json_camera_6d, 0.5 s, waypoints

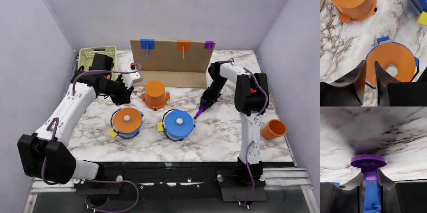R 228 8 961, -24 71 66, 77 55 -32, 18. L -138 -34 774, 56 11 82, 49 76 -43, 15. Camera 852, 0 -49 -87
{"right": {"position": [0.228, 0.008, 0.961], "rotation": [0.594, -0.429, 0.680, 0.769, 0.552, -0.323], "gripper": 0.018}, "left": {"position": [-0.138, -0.034, 0.774], "rotation": [0.672, -0.641, -0.369, 0.488, 0.759, -0.430], "gripper": 0.015}}

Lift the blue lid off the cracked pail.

{"right": {"position": [0.228, -0.001, 0.950], "rotation": [0.594, -0.428, 0.681, 0.769, 0.551, -0.324], "gripper": 0.000}, "left": {"position": [-0.086, -0.017, 0.770], "rotation": [0.710, -0.583, -0.395, 0.406, 0.797, -0.447], "gripper": 0.062}}
